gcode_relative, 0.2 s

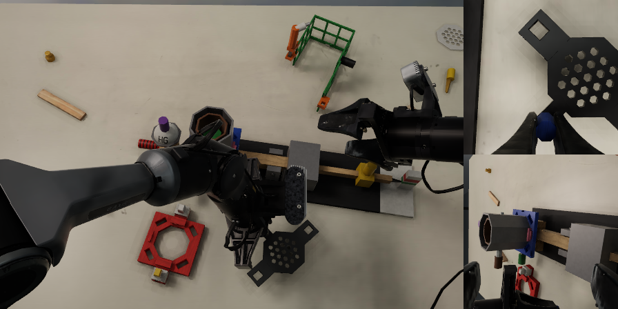R 295 -149 165, 35 75 -57, -3 -59 -80, 90. L 192 -35 55, -4 -33 -94, -99 11 0, 13. Camera -4 23 705, 44 -2 -90, -1 -100 1

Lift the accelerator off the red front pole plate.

T1 G91 G1 X0.0 Y0.0 Z0.0 A0.0 B0.0 C0.0 S89.8
T2 G91 G1 X1.0 Y0.3 Z-13.2 A-0.1 B-0.1 C0.2 S0.0
